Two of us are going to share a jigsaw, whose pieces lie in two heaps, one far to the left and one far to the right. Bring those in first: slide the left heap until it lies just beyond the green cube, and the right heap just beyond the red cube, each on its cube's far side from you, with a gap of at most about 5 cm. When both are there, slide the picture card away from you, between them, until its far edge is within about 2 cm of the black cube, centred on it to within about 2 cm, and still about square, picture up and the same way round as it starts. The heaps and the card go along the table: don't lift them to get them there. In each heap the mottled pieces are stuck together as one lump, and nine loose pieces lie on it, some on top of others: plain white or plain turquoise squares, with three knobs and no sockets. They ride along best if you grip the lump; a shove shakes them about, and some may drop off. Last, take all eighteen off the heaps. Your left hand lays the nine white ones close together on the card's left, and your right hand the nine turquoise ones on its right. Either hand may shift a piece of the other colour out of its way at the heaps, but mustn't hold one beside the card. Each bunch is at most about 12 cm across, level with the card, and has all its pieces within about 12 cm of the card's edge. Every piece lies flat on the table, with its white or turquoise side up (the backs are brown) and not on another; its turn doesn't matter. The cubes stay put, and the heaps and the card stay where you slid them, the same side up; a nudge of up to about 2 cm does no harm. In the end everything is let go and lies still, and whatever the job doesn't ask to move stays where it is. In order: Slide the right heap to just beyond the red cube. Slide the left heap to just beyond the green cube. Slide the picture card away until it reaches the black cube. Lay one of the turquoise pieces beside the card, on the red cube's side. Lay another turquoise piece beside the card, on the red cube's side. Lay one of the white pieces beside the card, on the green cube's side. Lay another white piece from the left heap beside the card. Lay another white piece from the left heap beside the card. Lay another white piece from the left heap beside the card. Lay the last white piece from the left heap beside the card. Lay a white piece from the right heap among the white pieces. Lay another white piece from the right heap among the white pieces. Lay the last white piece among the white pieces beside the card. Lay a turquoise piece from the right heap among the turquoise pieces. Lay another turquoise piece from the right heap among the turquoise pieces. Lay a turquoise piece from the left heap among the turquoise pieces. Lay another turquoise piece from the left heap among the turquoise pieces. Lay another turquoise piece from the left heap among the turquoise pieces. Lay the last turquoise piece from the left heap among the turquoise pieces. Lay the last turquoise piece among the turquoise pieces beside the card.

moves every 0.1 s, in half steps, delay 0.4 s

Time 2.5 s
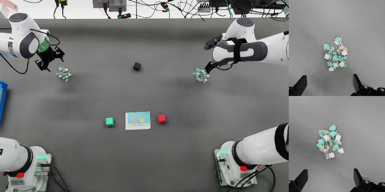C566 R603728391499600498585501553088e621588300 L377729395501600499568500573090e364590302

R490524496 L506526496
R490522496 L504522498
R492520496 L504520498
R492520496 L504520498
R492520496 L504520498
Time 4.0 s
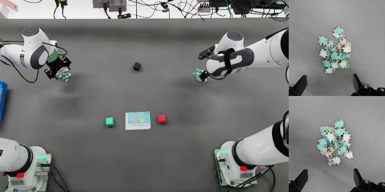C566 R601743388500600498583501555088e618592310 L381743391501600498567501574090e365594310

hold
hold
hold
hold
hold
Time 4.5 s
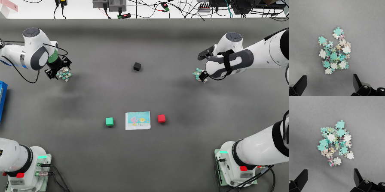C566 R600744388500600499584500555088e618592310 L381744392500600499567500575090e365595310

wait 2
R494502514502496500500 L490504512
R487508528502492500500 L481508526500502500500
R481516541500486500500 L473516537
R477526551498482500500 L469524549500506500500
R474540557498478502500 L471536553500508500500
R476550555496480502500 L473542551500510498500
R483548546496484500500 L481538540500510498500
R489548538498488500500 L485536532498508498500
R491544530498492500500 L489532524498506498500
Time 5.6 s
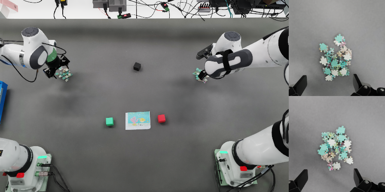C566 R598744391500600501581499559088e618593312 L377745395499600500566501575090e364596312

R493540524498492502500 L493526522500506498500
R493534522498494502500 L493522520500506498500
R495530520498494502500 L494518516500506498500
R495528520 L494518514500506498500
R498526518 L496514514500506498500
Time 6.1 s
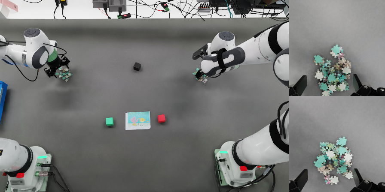C566 R596750395501600500577499564088e616598319 L375752399499600500567501574090e364601319

R498524518 L496512514500506498500
R498522516 L496510514500506498500
R498520516 L496508514500506498500
R498518516 L496506512500506498500
R500518516 L496506512500506498500
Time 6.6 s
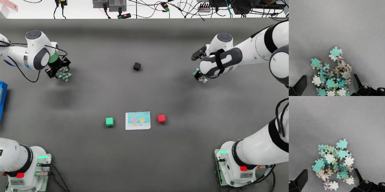C566 R596754396500600500577500564088e615600322 L374755400499600500567500574090e364603322

R500516516 L496504512500506498500
R500516516 L494504512498506498500
R500514516 L494502512498506498500
R500514516 L494502512
R500514516 L496502510
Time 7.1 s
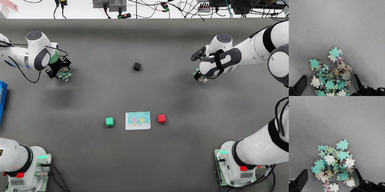C566 R595755396500600500577500564088e615601323 L375757400499600500567500574090e364604323

R500514516 L496502510
R500514514 L496502508
R500510510 L498500504
R500506506
L506498496
R500496498 L508498496
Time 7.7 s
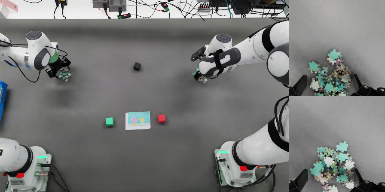C566 R595756397500600500576500565088e615601324 L374757401499600501569500573090e363604323

R498494496 L506498496
R498494494 L504498498
R498494494
R498494494
R498494494
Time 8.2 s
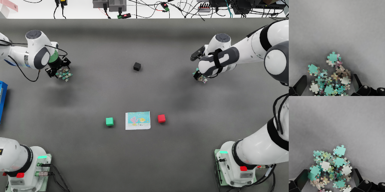C566 R595758399500600500575500566088e615603326 L374757401500600500570500572090e363605324

R498494494
R500494494
R500494494
R500494494
R502496494
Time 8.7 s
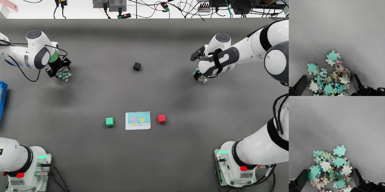C566 R595758399500600500575500566088e615603326 L374757401500600499569500572090e363605324

R502496494
R502498494
R502500494
R502500496
hold
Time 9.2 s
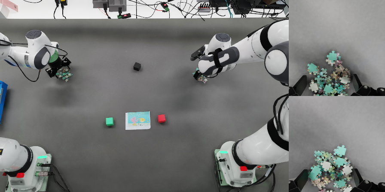C566 R595757399500600499575501566088e615603326 L374757401500600499569500572090e363605324

hold
hold
hold
R500502502 L500500500
hold
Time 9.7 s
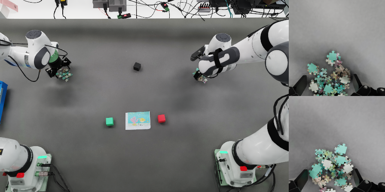C566 R595757398500600499575501566088e615602325 L374757401500600499569500572090e363605324

R500502502502500500491 L500500500500500500491
R500502500502500500491 L500500500500500500491
R500502502502500500492 L500500500500500500492
hold
hold
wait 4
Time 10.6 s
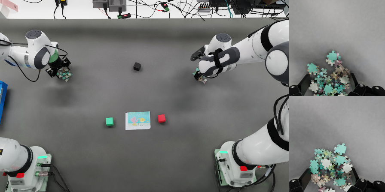C566 R595757398500600499575501566080e615602325 L374757401500600499569500572081e363605324

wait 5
R500502500500500498492 L500500500500500500492
R500502500500500498492 L500500500500500500492
R500502500500500498493 L500500500500500500492
R500504498
R500504498
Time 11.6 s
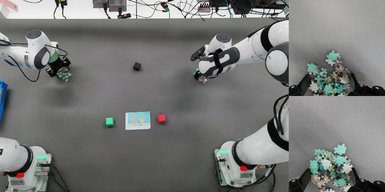C566 R595757398499600500575500566079e615602325 L374757401500600499569500572081e363605324

R500504500
R500504500
R500504500
R500504500
R500504500
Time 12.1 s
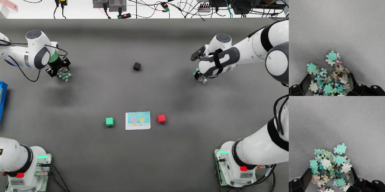C566 R595757398500600500575500566076e615602325 L374757401500600499569500572077e363605324

R500504500
R500504500
R500504500
R500504500
R500504500
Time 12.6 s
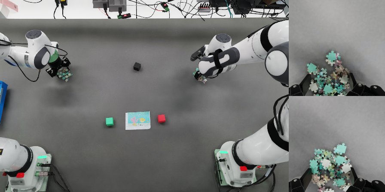C566 R595757398500600500575500566076e615602325 L374757401500600499569500572077e363605324

R500504500
R500504500
R500504500
R500504500
R500504500
R500504500
R500504500
R500504500
R492500498 L508496496
R486496496 L518490494
R474496491 L534490491
R462496487 L548490487
R452496483 L561490482
R449496479 L567490478
R445496476 L571490474502496502490
R443496474 L571490470
R443496470 L569490466
R443496468 L567490464
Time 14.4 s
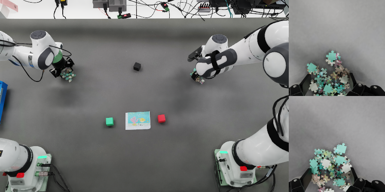C566 R589757396500600500575499566076e612602324 L382757400501600499571500570077e366605323

R443496466 L565490462502498502490
R441496464 L563490462
R441496462 L563490460
R441496460 L563490460
R441496458 L563490458
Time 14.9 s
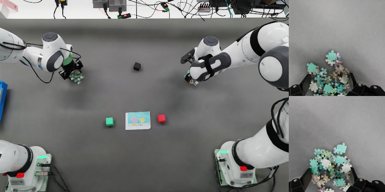C566 R580757393501600500575499566076e608602323 L395757396500600499571501570077e372604322

R443496456 L561490456504498500490
R443496456 L561490456
R445496455 L559490456
R445496453 L559490454504498500490
R445496453 L559490454
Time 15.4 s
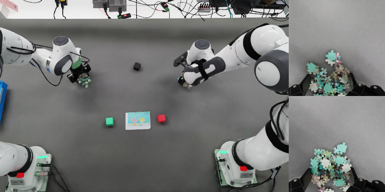C566 R569757388501600500575499566076e604602321 L408757390500600498572501569077e377604320

R447496451 L557490452
R447496451 L557490450506498500490
R449496449 L555490449
R449496447 L553490449506500500490
R451496447 L551490449506500500490
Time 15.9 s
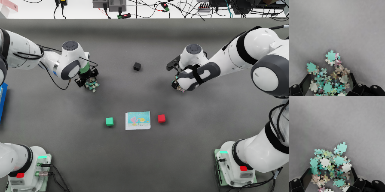C566 R559757381501600500576499566076e600602319 L420757383500600497573502568077e382603318

R451496447 L551490447506500500490
R453496445 L549490447506500500490
R454496443 L549490445506498500490
R500500500 L500500500500500500490
R500500500 L500500500500500500490
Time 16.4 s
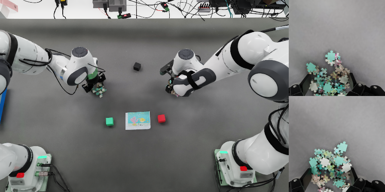C566 R550757374501600500576499566076e597601317 L432757374500600497574502567077e386602315

R508500508 L490500508
R506500506 L492500508
R504500504 L496500506
R504500504 L496500504
R504500504 L496500504
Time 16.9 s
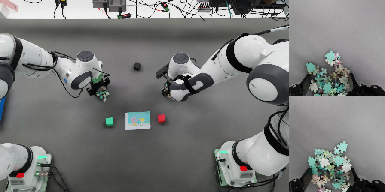C566 R545757369501600500576499565076e595601315 L437757369500600497575502566077e389602313

R504500504 L496500504
L496500504
L498500504
R496500498
R494500498
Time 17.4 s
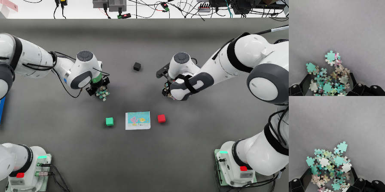C566 R545757370501600500576499565076e595601315 L437757370500600497575502566077e389602313

R494500498 L504500498
R496500498 L504500498
hold
R494494496 L504494494
R490488490 L508486488
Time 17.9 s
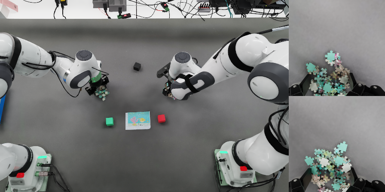C566 R546757370501600500575500566076e596601316 L436757370500600497575502566077e388602313

R484488482 L517488478
R479488473 L523488469
R475488465 L529488457
R471488459 L533488449504496502490
R467488455502506498490 L536488443504494502490
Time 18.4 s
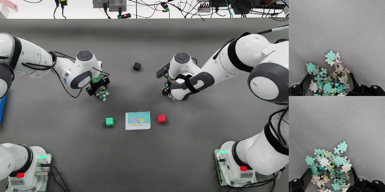C566 R544757369500600500575500566076e595601315 L438757369500600497576502565077e389602313

R467488453502506498490 L534488441506494502490
R469488451 L532488441506496502490
R471488449 L530488443508496502490
R475488451 L527490445508496500490
R477490453 L523490451508496500490
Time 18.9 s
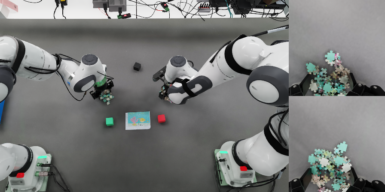C566 R538757363500600500574500567076e593601314 L445757362500600496576502565077e391602311

R485490464 L513490462508496500490
R489490468 L509490470508496500490
R493490472 L507490474508496500490
R493490474 L505490478508496500490
R497490478 L502490482508496500490
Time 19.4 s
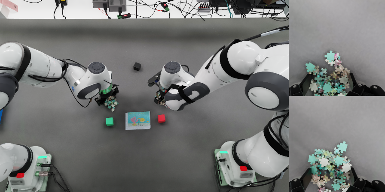C566 R533757356500600500575500567076e591601311 L452757353500600496576503565077e394601308

R497490478 L500490484508496500490
R497490478 L500490484506496500490
R498490482 L498490488506496500490
R500494484 L496494490506496500490
R502496486 L494496494506494500490
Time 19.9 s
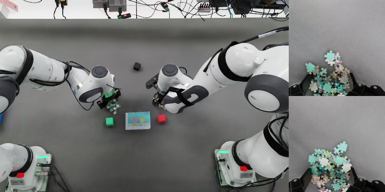C566 R530757353500600500575500567076e590601310 L455757349499600497576502565077e396601306

R504498488 L492498494506494500490
R504502488 L492502496506496500490
R504500488 L492502496506496498490
R504500488 L492500496506496498490
R504500488 L492500496506496500490
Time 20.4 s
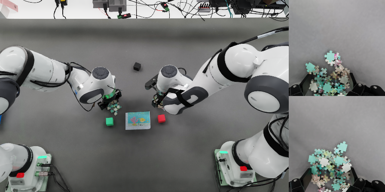C566 R529757352500600500574500567076e589601310 L456757348499600497576502565077e396601306

R504500488 L492500496506496500490
R504500488 L492500496506496500490
R504500490 L492500496506496500490
R504502490 L492500496
R506502494 L492500496
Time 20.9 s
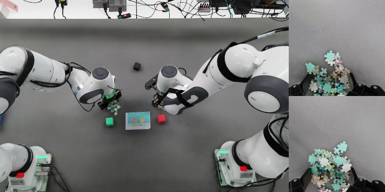C566 R529757352500600500575500567076e589601310 L456757348500600498576502565077e396601305

R506502498 L492500496
R506502500 L494500496
R506502500 L496500498
R506502500
R506502500
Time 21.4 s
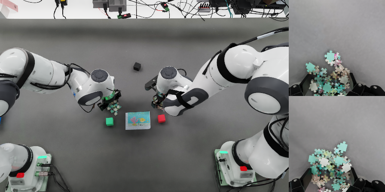C566 R529757350500600501576499565076e589600309 L455757347500600500575500566077e397601304

R506502500
R506502500
R506502500
R506502500
R506502500498500498514 L500502500498500500514
R506504500498500498512 L500504500498500500513
R506508500498500498512 L500506500498500500513
R500506506 L502506502
R490502512 L508506508
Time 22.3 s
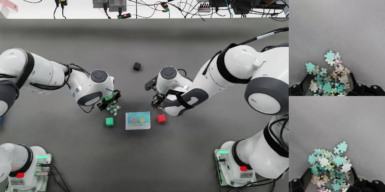C566 R529757350500600501576499565076e589600309 L455757347500600500575500566077e397600304

R484500516 L510506510
R482500518 L512506512
R482502518 L512508512
R482504518 L514508512
R482504518 L514510510
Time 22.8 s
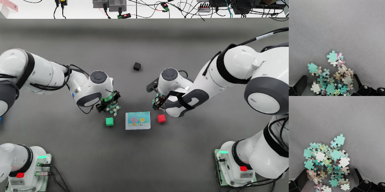C566 R532759348502600499576499565088e589601309 L453758346499600499575501566090e397600304

R482506518 L514510510
R482508518 L514512510
R482508518 L516510512
R482508518 L516510512
R482508518 L516510512
R482508518 L516510512
R482506518 L516510512
R482506516 L516510512
R482506514 L512508510
R484506512 L508508506
R500500500 L500500500
L500500500
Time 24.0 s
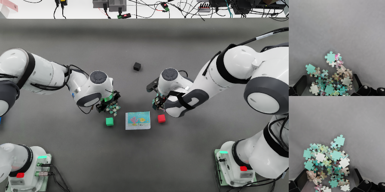C566 R532759349502600500576499565088e589601309 L453758346499600500575501566090e397601304

hold
hold
hold
hold
hold
